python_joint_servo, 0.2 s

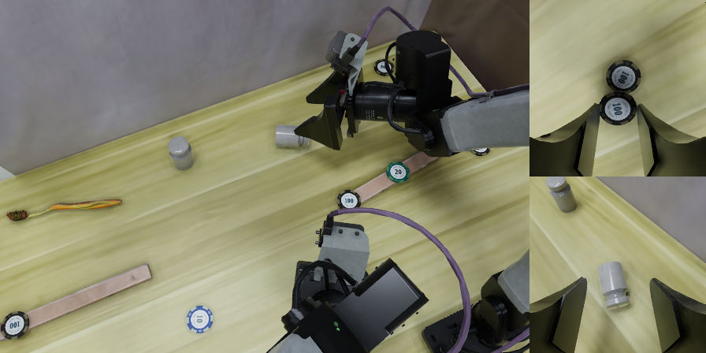R joints -2 101 40 34 -48 -16, 404 -151 86, 62 73 -29, 75 -66 -8, 66. L joints -76 90 51 -29 -21 -41, 114 -33 43, 43 -24 -87, -52 -86 -2, 39. Camera 56 80 702, 40 -18 -90, -41 -91 0
right.servo_j([-0.031, 1.755, 0.700, 0.598, -0.845, -0.274])
right.gripper.move(0.066)
left.servo_j([-1.322, 1.579, 0.888, -0.513, -0.362, -0.707])
left.gripper.move(0.039)

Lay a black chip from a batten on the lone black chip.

right.servo_j([-0.034, 1.873, 0.753, 0.716, -1.054, -0.344])
right.gripper.move(0.065)
left.servo_j([-1.325, 1.579, 0.888, -0.513, -0.365, -0.709])
left.gripper.move(0.026)
